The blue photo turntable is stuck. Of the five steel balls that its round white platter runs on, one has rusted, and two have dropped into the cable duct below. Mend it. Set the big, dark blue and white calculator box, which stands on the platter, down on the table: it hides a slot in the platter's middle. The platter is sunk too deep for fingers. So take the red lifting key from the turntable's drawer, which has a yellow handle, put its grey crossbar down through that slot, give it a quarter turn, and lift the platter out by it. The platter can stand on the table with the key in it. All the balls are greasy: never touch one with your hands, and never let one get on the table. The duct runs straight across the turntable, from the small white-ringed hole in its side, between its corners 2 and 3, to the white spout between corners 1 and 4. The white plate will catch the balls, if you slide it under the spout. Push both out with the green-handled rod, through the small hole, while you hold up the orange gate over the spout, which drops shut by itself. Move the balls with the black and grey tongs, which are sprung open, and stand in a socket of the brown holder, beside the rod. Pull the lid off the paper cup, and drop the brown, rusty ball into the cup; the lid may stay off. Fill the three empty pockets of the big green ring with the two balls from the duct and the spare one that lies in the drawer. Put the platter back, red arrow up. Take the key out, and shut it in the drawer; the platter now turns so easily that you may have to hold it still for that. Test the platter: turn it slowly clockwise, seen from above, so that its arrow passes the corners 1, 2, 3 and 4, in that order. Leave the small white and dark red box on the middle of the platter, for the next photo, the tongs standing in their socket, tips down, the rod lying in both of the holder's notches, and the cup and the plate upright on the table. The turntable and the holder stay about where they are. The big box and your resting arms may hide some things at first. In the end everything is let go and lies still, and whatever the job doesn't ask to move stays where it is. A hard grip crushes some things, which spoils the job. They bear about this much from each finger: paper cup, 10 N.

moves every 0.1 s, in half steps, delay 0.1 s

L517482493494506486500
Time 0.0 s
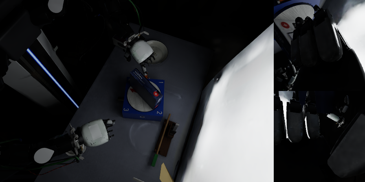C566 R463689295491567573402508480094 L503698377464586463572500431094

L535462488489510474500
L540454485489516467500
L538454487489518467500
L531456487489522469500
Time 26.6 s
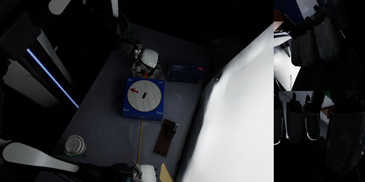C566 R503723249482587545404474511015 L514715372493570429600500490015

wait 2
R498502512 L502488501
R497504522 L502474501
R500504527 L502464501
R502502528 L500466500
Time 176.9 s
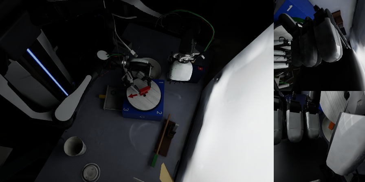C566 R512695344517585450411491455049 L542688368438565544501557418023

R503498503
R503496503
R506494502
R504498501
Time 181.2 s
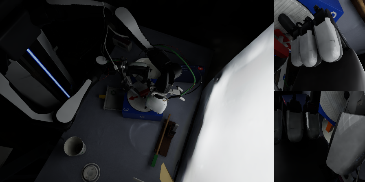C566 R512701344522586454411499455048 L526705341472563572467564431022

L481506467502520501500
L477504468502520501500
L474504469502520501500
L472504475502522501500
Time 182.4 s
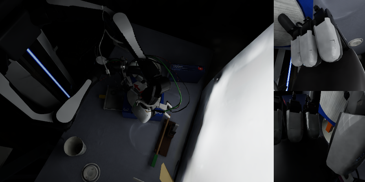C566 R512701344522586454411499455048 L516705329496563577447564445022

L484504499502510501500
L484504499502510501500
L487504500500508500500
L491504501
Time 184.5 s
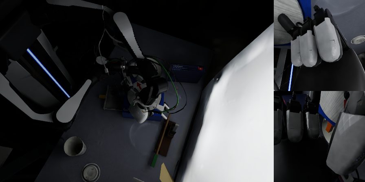C566 R512701344522586454411499455048 L514705329498563578444564447022

L547462517494474492500
L560464529490466493500
L567470542490462491500
L564474545490460491500
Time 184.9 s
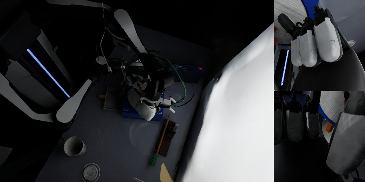C566 R512701344522586454411499455048 L521701333487565575456564437022

L560476542488462492500
L539480523491476495500
L533480521493480496500
L532480518493478496500
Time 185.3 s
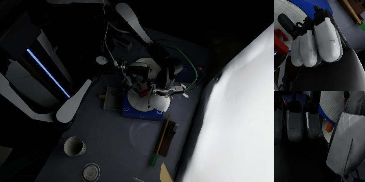C566 R512701344522586454411499455048 L530700341474569568474563427022

L535478517491478495500
L525480514493486496500
L521482513495488496500
L518482510495488496500
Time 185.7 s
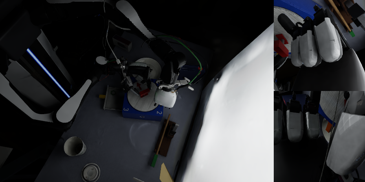C566 R512701344522586454411499455048 L535699344468571562484561422021

L519482506495488496500
L517484505494490498500
L515484505494490498500
L517484507494490498500
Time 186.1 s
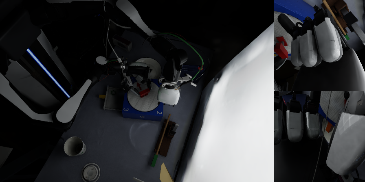C566 R512701344522586454411499455048 L537698346464573559490560420021

L517484507495490496500
L513484504497492497500
L508484500
L504486495
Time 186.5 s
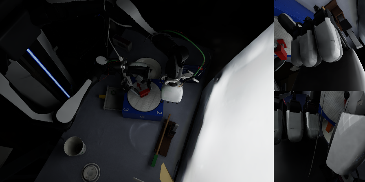C566 R512701344522586454411499455048 L540698348462574556496559419021

L502486494
L502486494
L502486494
L501490496
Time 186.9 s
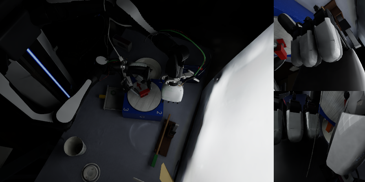C566 R512701344522586454411499455048 L540697348462574555496558419021

L501496498
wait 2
R500498500
R500496500
R504494501500510500490
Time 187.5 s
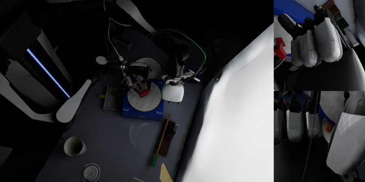C566 R512701344522586454411499455048 L540696347462575554496558418021

R508492502500520500490
R509486505501514498490
R508482507
R506478502
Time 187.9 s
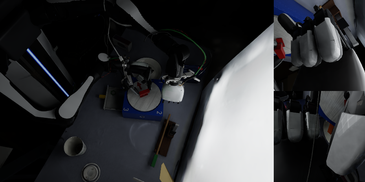C566 R512701344517586452408498462048 L540696347462575554496558418021

R504476501
R502486501
R502492501
hold
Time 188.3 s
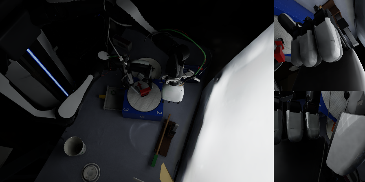C566 R513698344519586452408499462048 L540696347462575554496558418021

hold
R503496499
R503496499
hold
hold
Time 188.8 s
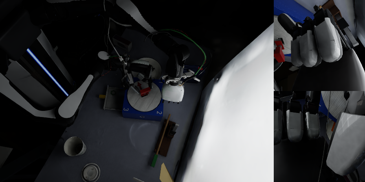C566 R513698344518586452407499462048 L540696347462575554496558418021

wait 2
R500482500
R500464500
R485458502507488498490
R468466501516478497490
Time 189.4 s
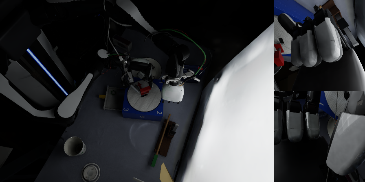C566 R512694345519586453408499461048 L540696347462575554496558418021

R449488495519470500490
R442504490521466500490
R440508492521464500490
R435514488520464504490
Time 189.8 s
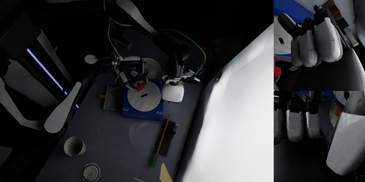C566 R505689346530590470418509444048 L540696347462575554496558418021

R430512489519464506490
R431506487520464504490
R431510485517464507490
R430518482511464512490
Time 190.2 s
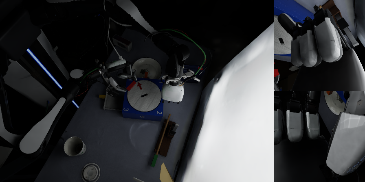C566 R493690346534594492434518427048 L540696347462575554496558418021

R438530483503464518490
R447540483497466522490
R456544486494468525490
R466546487492468525490
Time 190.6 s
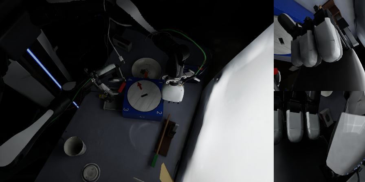C566 R482695346523597503453514413048 L540696347462575554496558418021

R473546487492470527490
R477548487492470527490
R476548488488472526490
R477546493485472527490
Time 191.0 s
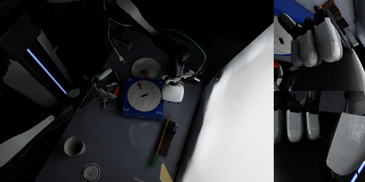C566 R475705344505600500471502404048 L540696347462575554496558418021

R478554497480474523490
R477560501479476521490
R484540503488486513490
R492536506498494506490
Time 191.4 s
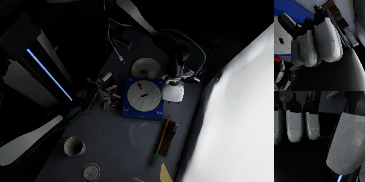C566 R472713343493599488487487402048 L540696347462575554496558418021

R497542503
R497538497
R501528498
R506524500
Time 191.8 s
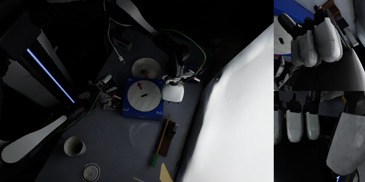C566 R471720343491599487489486401048 L540696347462575554496558418021

R509526499
R507526498
R505524497
R498520499
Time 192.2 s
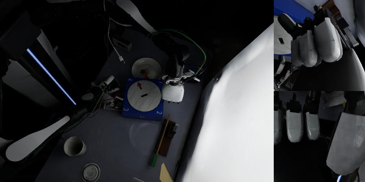C566 R474722343493599488488487402048 L540696347462575554496558418021

R496520501
R494522500
R494524500
R491524501498500506490
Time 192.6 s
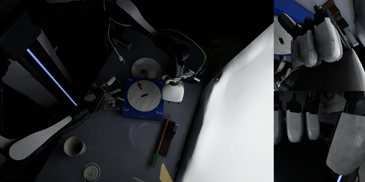C566 R476724343494599488488487402048 L540696347462575554496558418021

R489518503498498506518
R491510503501498504518
R491508501501500504515
R492506500499500504508
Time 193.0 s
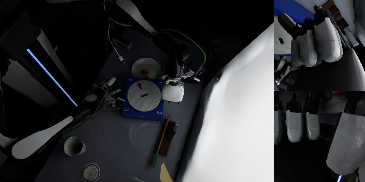C566 R475726343492599487489486402050 L540696347462575554496558418021

R494504500499500502506
R496504501501500503505
R496504501501500503505
hold
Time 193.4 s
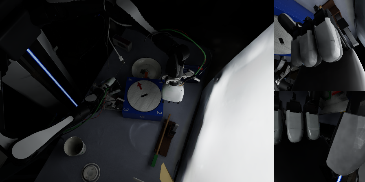C566 R474727343491599487489486402053 L540696347462575554496558418021

hold
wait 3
R490464499499496497500
R477428499499492497500
R451442502500484494464
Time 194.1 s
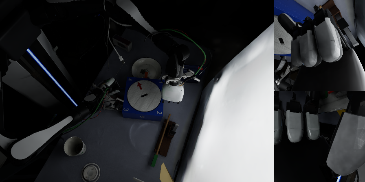C566 R472725343490598486490485402054 L540696347462575554496558418021

R434476503499480491464
R415504499497478497474
R437506499498484499490
R444506499499486497500
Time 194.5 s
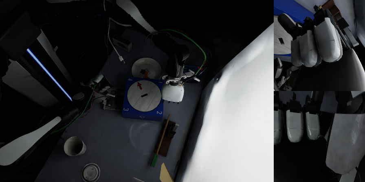C566 R461720344497599484503484401023 L540696347462575554496558418021

R446510500499484496500
R440514496498486499500
R448510499498488499500
R469504499498494499500
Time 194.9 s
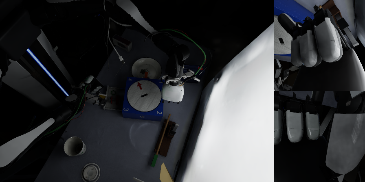C566 R452722343501599483512483402022 L540696347462575554496558418021

R485512500
R496518499
R498522499
R500518500
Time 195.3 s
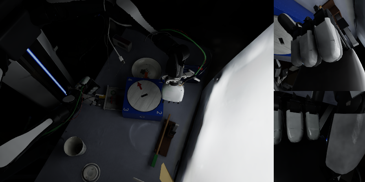C566 R448724343502598482515482403022 L540696347462575554496558418021

R500516500
R500516500
R498516499
R500514500
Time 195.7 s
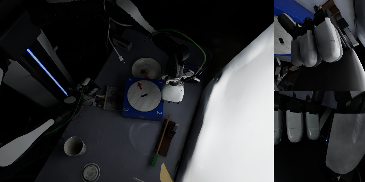C566 R448727343502598483515482403022 L540696347462575554496558418021

R500510500
R502504501
hold
hold
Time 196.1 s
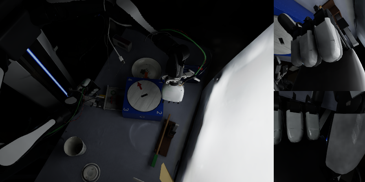C566 R448729343501598482514482403022 L540696347462575554496558418021

hold
R518498497501498496500
R530496497502498492500
R550498493502498488500 L479504502
R563498492503498484500 L456506501
R572500491502498482500 L443508501
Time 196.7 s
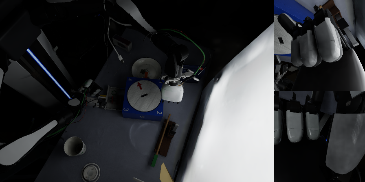C566 R453729343506599484516483403022 L538696347461575554498557418021

R575502488501500484500 L441510501
R549502492501500490500 L465508504
R544500493501500490500 L472510504
R544500495501498490500 L474512502
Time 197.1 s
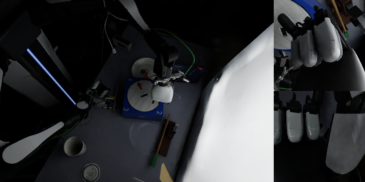C566 R464730342516598486515483403022 L529697347462575554496557418021

R547500491499500489500 L472512504
R533500494500500492500 L479510502
R526498496500500494500 L484512499
R525498495500500494500 L485514500
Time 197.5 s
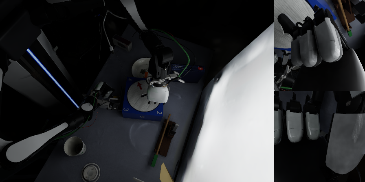C566 R470730341521597487516483403022 L524699347462575554496557418021

R525498495500500494500 L485514502
R522500496 L487514502
R520498496501502496500 L491510501
R518498495 L495506503
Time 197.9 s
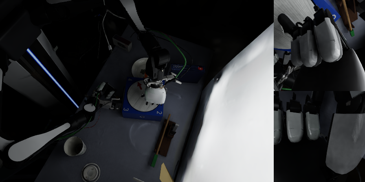C566 R474730341524596487516483403022 L522701347462575554496557418021

R518498495499500496500
R518498495500500494500
R514498496
R508500496
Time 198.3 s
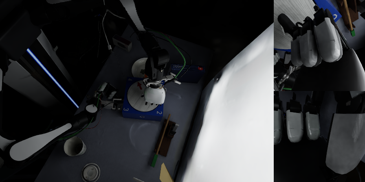C566 R476730340527596488516483403022 L521702347462575554496557418021

R505500497
R505500497
R503500497
R503500497
R503500497
R503500497
R503500497
hold
